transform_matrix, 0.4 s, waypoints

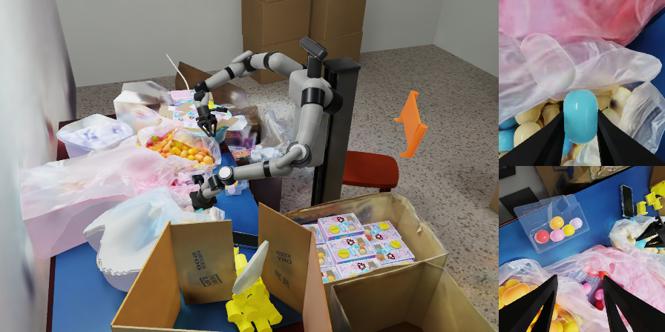R 386 -200 238, -10 65 -76, 56 67 50, 47. L 546 124 93, 18 -41 -90, -98 -7 -17, 31. Camera 856 1552 1296, -29 -77 -56, -94 35 0
right matrix: -0.824 0.558 -0.101 0.386 0.372 0.666 0.647 -0.200 0.428 0.495 -0.756 0.238; gripper: 0.047
left matrix: -0.004 -0.984 0.179 0.546 -0.911 -0.070 -0.406 0.124 0.412 -0.165 -0.896 0.093; gripper: 0.031

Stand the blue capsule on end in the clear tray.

right matrix: -0.897 0.431 -0.095 0.380 0.280 0.723 0.632 -0.168 0.341 0.540 -0.769 0.231; gripper: 0.048
left matrix: -0.007 -0.988 0.156 0.514 -0.830 -0.081 -0.552 0.111 0.558 -0.133 -0.819 0.123; gripper: 0.025
